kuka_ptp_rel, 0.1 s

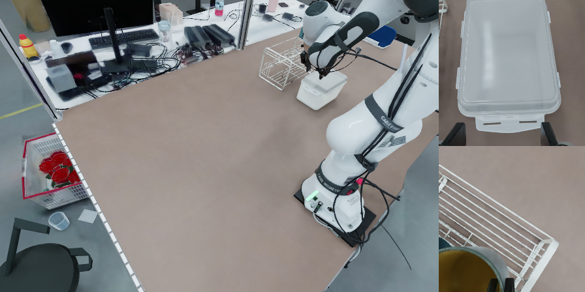R joints 11 27 26 -87 -11 124 3, 616 -124 281, 17 14 -97, 59 -81 -1, 9. L joints -24 -7 -15 -145 -53 146 97, 365 166 197, -3 -52 -85, -100 5 0, 69. Camera -51 1148 750, 46 -47 -75, -64 -76 8

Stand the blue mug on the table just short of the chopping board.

R: PTP_REL {A1 -2.53, A2 -2.36, A3 -0.16, A4 -3.36, A5 1.09, A6 1.34, A7 -0.45}
R: GRIP(0.0)
L: GRIP(69.3)
